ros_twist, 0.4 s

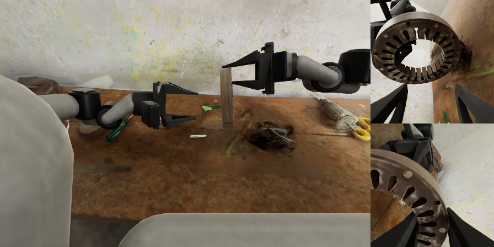R 432 -37 213, 12 97 -21, 57 10 82, 31. L 396 43 152, 5 -99 -9, -48 6 -88, 55. Base. Camera 64 58 434, 70 0 -72, 0 -100 0

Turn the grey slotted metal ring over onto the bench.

right_twist: {linear: {x: 0.011, y: -0.002, z: 0.021}, angular: {x: 0.19, y: -0.16, z: 0.17}}
right_gripper: {position: 0.000}
left_twist: {linear: {x: 0.002, y: -0.033, z: -0.004}, angular: {x: -0.22, y: -0.11, z: -0.14}}
left_gripper: {position: 0.056}
cmd_vel: {linear: {x: 0.000, y: 0.000}, angular: {z: 0.000}}
